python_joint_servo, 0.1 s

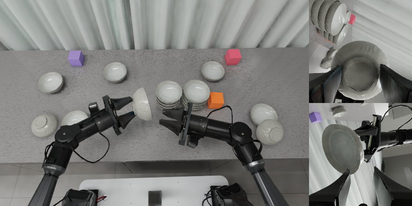R joints 18 63 -56 86 57 105, 225 -34 287, 28 95 -11, -92 30 26, 32. L joints -10 64 -53 -87 47 -28, 281 75 255, 54 -82 -16, 45 12 89, 56. Camera 0 5 850, 44 -2 -90, -3 -100 0
right.servo_j([0.310, 1.096, -0.976, 1.507, 0.990, 1.833])
right.gripper.move(0.032)
left.servo_j([-0.176, 1.116, -0.918, -1.511, 0.822, -0.484])
left.gripper.move(0.056)

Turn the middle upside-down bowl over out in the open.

right.servo_j([0.343, 1.113, -0.982, 1.502, 0.963, 1.815])
left.servo_j([-0.176, 1.117, -0.919, -1.511, 0.824, -0.484])
left.gripper.move(0.015)
